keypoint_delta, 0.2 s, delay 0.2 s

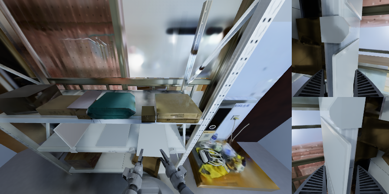R 142 830 341, -35 33 88, 1 94 -35, 70. L -30 828 343, 19 35 92, 2 -94 35, 69. Base. Camera 838, 0 54 84, 100 -1 0

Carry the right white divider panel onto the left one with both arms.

R504506511496540483494455515 L501505509499539483501455516 B500500500
